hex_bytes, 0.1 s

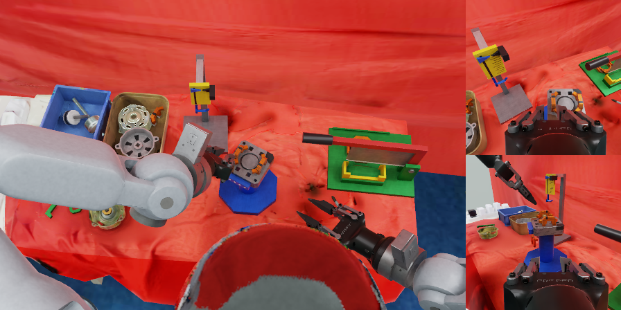R 150 981 391, -70 33 63, 67 0 75, 35. L -11 915 482, 33 74 58, 86 1 -50, 21. Camera 1107, 0 89 46, 100 0 0

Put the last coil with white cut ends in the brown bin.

800800800800800800AA88077E880380E8057F7C94
